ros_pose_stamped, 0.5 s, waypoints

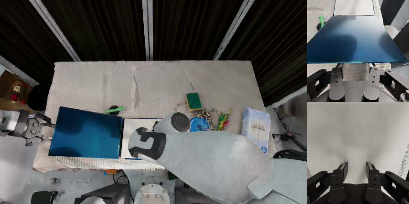R 338 11 31, -1 26 -97, -100 -3 0, 36. L 317 436 145, 1 -58 -81, -100 -3 0, 41. Camera 195 5 869, 37 2 -93, 6 -100 0
right_pose: {position: {x: 0.3378, y: 0.0106, z: 0.0312}, orientation: {x: -0.711, y: 0.690, z: 0.096, w: 0.091}}
right_gripper: {position: 0.0360}
left_pose: {position: {x: 0.3169, y: 0.4360, z: 0.1447}, orientation: {x: 0.682, y: -0.664, z: 0.218, w: 0.215}}
left_gripper: {position: 0.0410}

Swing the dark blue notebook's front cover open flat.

right_pose: {position: {x: 0.3397, y: 0.0127, z: 0.0235}, orientation: {x: -0.712, y: 0.690, z: 0.095, w: 0.089}}
right_gripper: {position: 0.0357}
left_pose: {position: {x: 0.3242, y: 0.4716, z: 0.0418}, orientation: {x: 0.686, y: -0.663, z: 0.215, w: 0.210}}
